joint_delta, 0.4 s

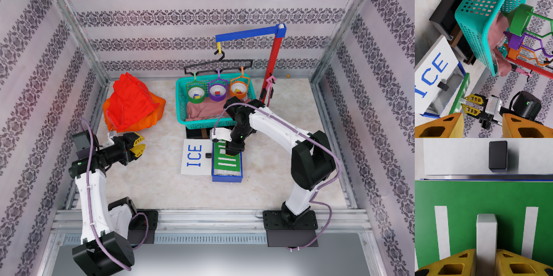R joints 33 101 80 -66 -21 -53, 243 -72 128, -16 32 -93, 98 -3 -18, 12. L joints 23 46 41 -46 61 -60, 227 242 233, 62 -68 -39, 48 -6 88, 26. Camera -164 -4 945, 50 2 -87, 0 -100 -2

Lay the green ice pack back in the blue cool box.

R495506478538491500488 L500500500500500500499
